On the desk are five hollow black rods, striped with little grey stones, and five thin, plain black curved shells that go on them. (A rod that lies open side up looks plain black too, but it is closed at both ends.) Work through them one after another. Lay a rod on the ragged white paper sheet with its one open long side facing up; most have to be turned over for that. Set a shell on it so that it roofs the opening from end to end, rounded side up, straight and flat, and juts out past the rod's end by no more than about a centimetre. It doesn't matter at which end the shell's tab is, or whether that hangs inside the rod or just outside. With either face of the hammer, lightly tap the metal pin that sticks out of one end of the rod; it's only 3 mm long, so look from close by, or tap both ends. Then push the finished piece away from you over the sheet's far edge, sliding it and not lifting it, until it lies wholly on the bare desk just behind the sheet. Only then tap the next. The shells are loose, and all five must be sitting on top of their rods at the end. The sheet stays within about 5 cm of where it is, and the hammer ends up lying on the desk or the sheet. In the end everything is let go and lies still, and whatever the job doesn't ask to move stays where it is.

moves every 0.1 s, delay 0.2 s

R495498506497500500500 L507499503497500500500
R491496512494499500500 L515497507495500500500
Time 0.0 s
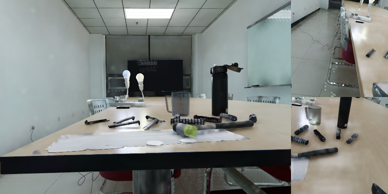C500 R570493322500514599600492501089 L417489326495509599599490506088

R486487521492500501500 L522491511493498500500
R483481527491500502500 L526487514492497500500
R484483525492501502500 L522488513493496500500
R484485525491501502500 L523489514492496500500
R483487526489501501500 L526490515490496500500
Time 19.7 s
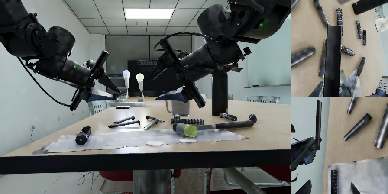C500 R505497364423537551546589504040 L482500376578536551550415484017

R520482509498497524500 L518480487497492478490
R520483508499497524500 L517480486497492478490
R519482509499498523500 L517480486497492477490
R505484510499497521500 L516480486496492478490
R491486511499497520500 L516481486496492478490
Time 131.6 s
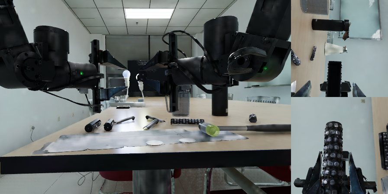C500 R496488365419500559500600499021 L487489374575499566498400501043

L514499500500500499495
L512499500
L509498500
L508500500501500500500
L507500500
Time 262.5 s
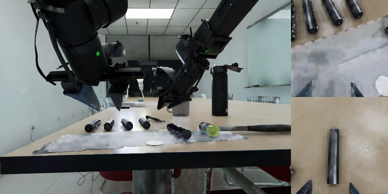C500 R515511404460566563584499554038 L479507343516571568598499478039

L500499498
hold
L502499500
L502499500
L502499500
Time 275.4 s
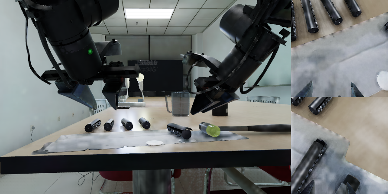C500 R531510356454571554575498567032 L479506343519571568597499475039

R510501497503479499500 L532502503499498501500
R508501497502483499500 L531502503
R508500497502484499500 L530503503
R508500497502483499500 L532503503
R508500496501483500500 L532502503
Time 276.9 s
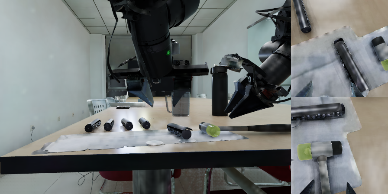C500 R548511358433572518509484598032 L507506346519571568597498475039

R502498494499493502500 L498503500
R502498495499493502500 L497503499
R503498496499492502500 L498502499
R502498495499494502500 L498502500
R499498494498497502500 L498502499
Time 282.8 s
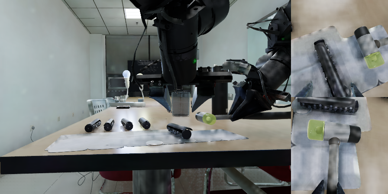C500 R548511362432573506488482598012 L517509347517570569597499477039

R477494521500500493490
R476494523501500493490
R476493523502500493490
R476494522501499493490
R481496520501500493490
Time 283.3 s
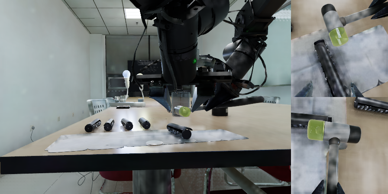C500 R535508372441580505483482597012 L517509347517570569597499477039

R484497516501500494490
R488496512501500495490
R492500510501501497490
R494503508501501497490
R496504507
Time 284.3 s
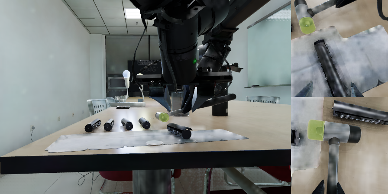C500 R526512381449586503479484597012 L517509347517570569597499477039

R500501504
R500496505
R500494504
R500494504
R500494504
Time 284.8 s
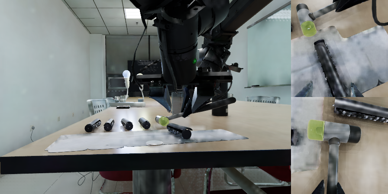C500 R526514381449586503479484597012 L517509347517570569597499477039

R500495504
R500494504
R500494504
R500494504
R500494504
R500494504
R500495504
R500494504
R500495503
R500495503
R504498503
R507501503
R508499495
R507494489503500499490
R506491488
R502491493503499500490
R500493499503499500490
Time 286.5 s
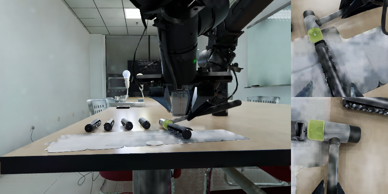C500 R528516377450587503480486597012 L517509347517570569597499477039

R500494502
R499493506
R498493509
R498494510
R498498507
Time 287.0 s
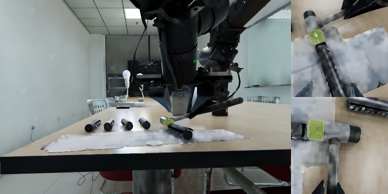C500 R529514377450587504480484597012 L517509347517570569597499477039

R498498507
R498497508
R499497505
R499498502
R499498501
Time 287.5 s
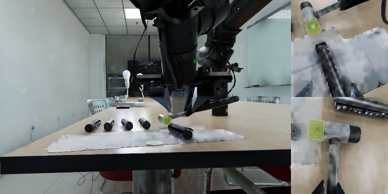C500 R528514381450586504480483597012 L517509347517570569597499477039

R500498501
R500498501
R500498501
R500498501
R500498501
R500498501
R500498501
R500498501
R500498501
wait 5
R501493499 L501501495500496500488
R502487497500500501490 L502503490499493500488
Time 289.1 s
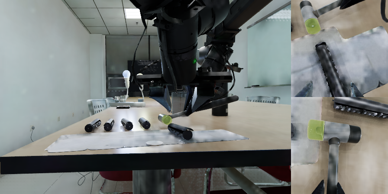C500 R528513381450587504479483596012 L517509347517570569597499477039

R512485487499501504490 L505505480499487500480
R521484479499502507490 L506506474500481500486
R524488476500503510490 L504507475500481500485
R526496477501503510490 L501506478500482500491
R523501477501502510490 L500504482500483500500
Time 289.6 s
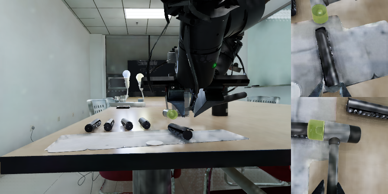C500 R534508373446584503482485597012 L520511337503571570600500496012

R521501476501502510490 L498504490501486500500
R521500476501502510490 L497505495501489501500
R520500478500502510490 L497504500501491500500
R516505482500501509490 L496502505501495500500
R511508485501500507490 L496501508
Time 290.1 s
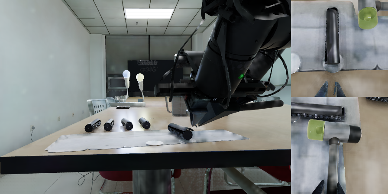C500 R546510362437578505489484598012 L520514333490571570599499515006

R507507489501500506490 L498500509
R502507495501500505490 L498500506
R498507499501500504490 L499500502
R496508500501500503490
R497508499500500503490
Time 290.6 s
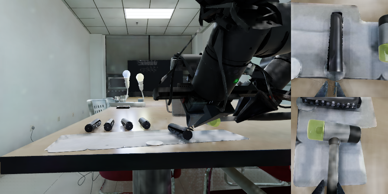C500 R551515357433574506491483598012 L519515336488570570598498519006

R497508499499500503490
R497508499499500503490
R497508498499500503490
R497507498499500503490
R497504499499501503490
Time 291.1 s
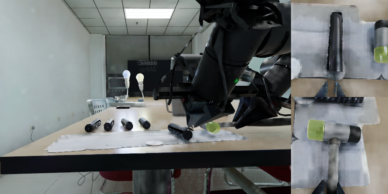C500 R551519357433574507491482598012 L520515336488570570598498518006

R497502499499501503490
R497501498499500503490
R497500498499500503490
R497500498499500503490
R497501498499501503490
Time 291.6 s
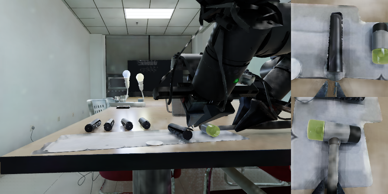C500 R551520357433574507491482598012 L519515336488570570598498518006

R497501498499501503490
R497500498
R498500498
R498500498
R498500498
R498500498
R498500498
R498500498
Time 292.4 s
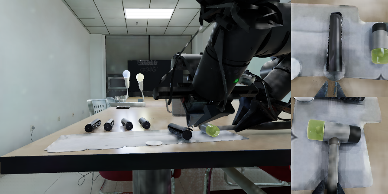C500 R551520357432573508491482598012 L519515336488570570598498518006

hold
hold
hold
R499499500500500501530
R499499500500500501530
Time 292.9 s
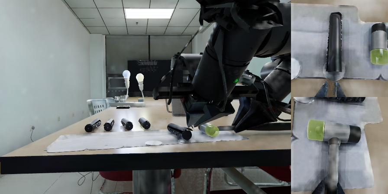C500 R550520356431572507492482598012 L519515336488570570598499518006

R500500500500500500523
R502502500499500498505
R502502500
R502502500
R502503499
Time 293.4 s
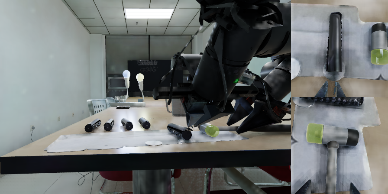C500 R550519357430571508492482598040 L519515336488570570598499518006

R502494499 L500504501
R502485499 L500508501
R509474500 L501512503
R515468501 L502514506
R514478499 L502510506
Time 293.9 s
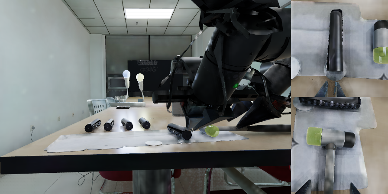C500 R550514357430572507492482598040 L519517336487570570598500518006

R515488498 L501506507
R518493499 L500503510
R513497499 L499502514
R506502498 L498501515
R503504498 L498500517
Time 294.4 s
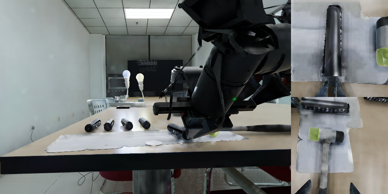C500 R557505358431571508493482598040 L519521339487570570598500518006

R502504499 L499500519
R501504499 L500500520
R502504499 L500500520
R502504499 L500499520
R501504499 L500499520
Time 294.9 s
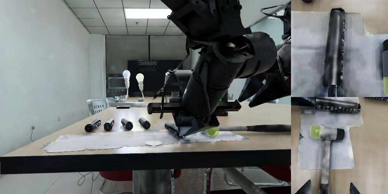C500 R557505358430571508493482598040 L517521347487570571598500518006

R502504499 L500499520
R502504499 L500500519
R502504499 L500500519
R502504499 L500499520
R502504499 L500499521
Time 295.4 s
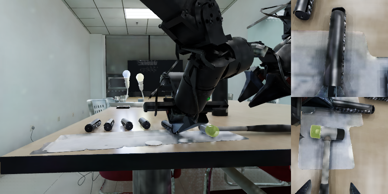C500 R557505358430571508493482598040 L515521356486570570598501518006

R501503499 L500499520
L500499520
L500499520
L500499520
L500499518
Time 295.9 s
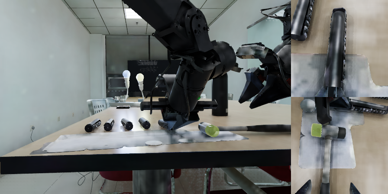C500 R558506358431572507492483598040 L514521365486570570598501518006

L502498513
L502498511
L502499510
L502499509
L502499509
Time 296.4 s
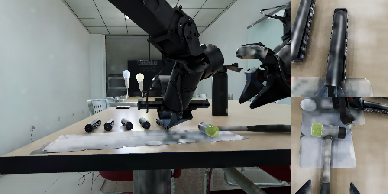C500 R558506358431572507492483598040 L512521371486570570598501519006

L502498508
L502498508
L502499508
L502499505
L503499503
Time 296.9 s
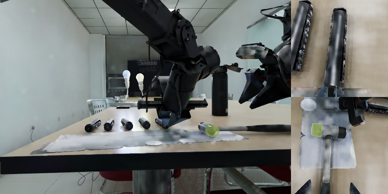C500 R558506358431572507492483598040 L512521375487570570598500518006

L503499502
L503499501
L502499501
L502499501
L502499501
L503499501
L502499501
L502499501
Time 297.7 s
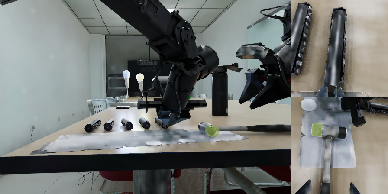C500 R558506358431572507492483598040 L512522375487570570598500518006

L502499501
L502498502
L502498502
L503495498
L504493494
L500480489500500499506
L497466485500500499506
L484456482500501498514
L471455482500502498511
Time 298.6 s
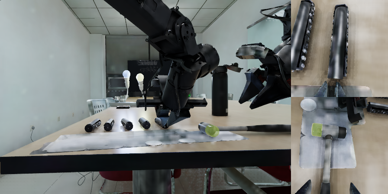C500 R558506358431572507492483598040 L511517371487571569598501517011

L463459481499503498517
L460461482499504497512
L460464482498504497514
L462465482498504497509
L472473486499504498505
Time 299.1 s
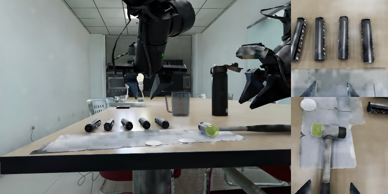C500 R558506358431572507492483598040 L493499362490573568599501514035

L480481489499503499500
L491491494
L498496497
hold
hold
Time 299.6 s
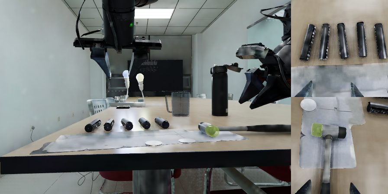C500 R558506358431572507492483598040 L484491358492574567599500511039

hold
hold
hold
hold
hold
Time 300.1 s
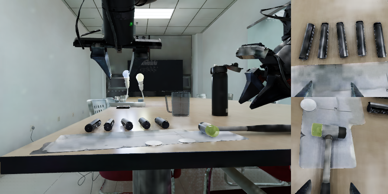C500 R558506358431572507492483598040 L484490357493574567599500511039

hold
hold
hold
hold
hold
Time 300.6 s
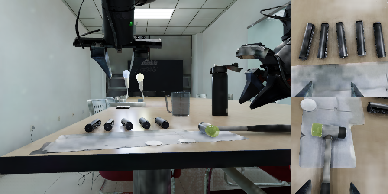C500 R558506358431572507492483598040 L484490357493574567599500511039

hold
hold
hold
hold
hold
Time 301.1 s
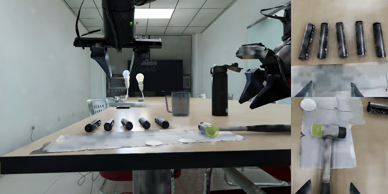C500 R558506358431572507492483598040 L484490357493574567599499511039

done
